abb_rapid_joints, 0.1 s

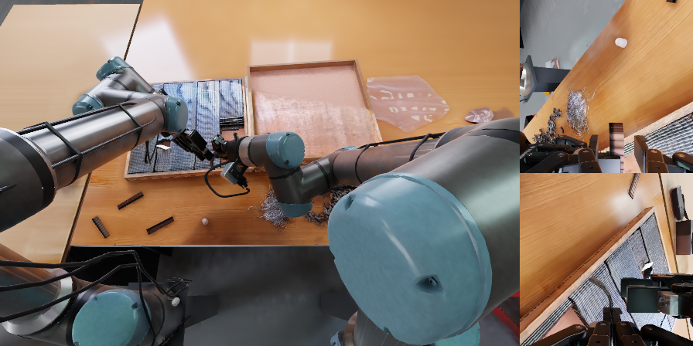R joints 115 -67 129 -192 -67 65, 428 154 98, 37 60 -71, 37 60 71, 4. L joints 79 -75 116 -111 -131 29, 414 187 110, -38 -60 -71, 37 60 -71, 42. Camera 48 24 787, 42 1 -91, -1 -100 -2
T_ROB_R: MoveAbsJ [115.4,-66.8,128.9,-192.1,-67.2,65.5], vmax, fine, tool0;
T_ROB_R: g_MoveTo 3.7;
T_ROB_L: MoveAbsJ [79.1,-75.0,116.0,-111.0,-131.5,28.9], vmax, fine, tool0;
T_ROB_L: g_MoveTo 42.0;

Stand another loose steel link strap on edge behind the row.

T_ROB_R: g_MoveTo 0.0;
T_ROB_L: MoveAbsJ [79.6,-75.2,115.5,-110.1,-131.2,29.4], vmax, fine, tool0;
T_ROB_L: g_MoveTo 41.7;
